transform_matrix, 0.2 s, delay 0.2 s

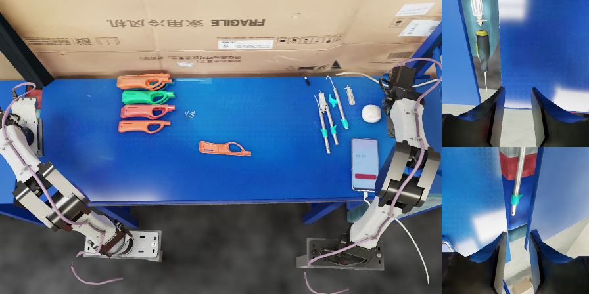R 339 -481 49, 5 -49 -87, 3 -87 50, 27. L 232 559 80, 23 5 -97, 9 -100 -3, 33. Camera -79 32 1326, 27 1 -96, 5 -100 0
right matrix: 0.998 0.034 0.051 0.339 0.055 -0.868 -0.493 -0.481 0.028 0.495 -0.868 0.049; gripper: 0.027
left matrix: 0.968 0.093 0.233 0.232 0.083 -0.995 0.053 0.559 0.237 -0.031 -0.971 0.080; gripper: 0.033

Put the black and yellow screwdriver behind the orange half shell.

right matrix: 0.997 0.068 0.031 0.336 0.075 -0.869 -0.490 -0.501 -0.006 0.491 -0.871 0.031; gripper: 0.026
left matrix: 0.973 0.085 0.216 0.231 0.073 -0.996 0.060 0.597 0.220 -0.042 -0.975 0.052; gripper: 0.030
